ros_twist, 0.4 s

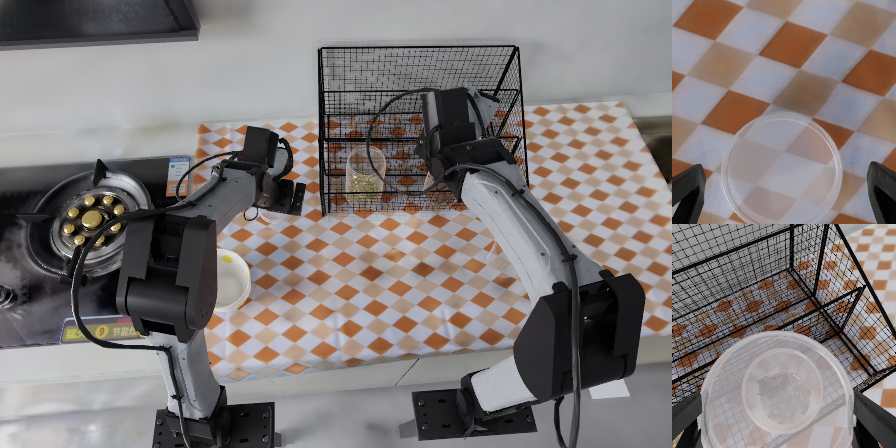R 430 -235 218, 66 -39 -64, -53 -85 -3, 80. L 448 119 40, 40 -11 -91, -25 -97 1, 98. Camera -46 19 827, 47 -3 -88, -7 -100 0

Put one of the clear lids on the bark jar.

right_twist: {linear: {x: -0.005, y: -0.002, z: -0.033}, angular: {x: 0.00, y: 0.03, z: 0.00}}
right_gripper: {position: 0.040}
left_twist: {linear: {x: -0.006, y: 0.002, z: -0.027}, angular: {x: 0.00, y: 0.04, z: 0.01}}
left_gripper: {position: 0.098}
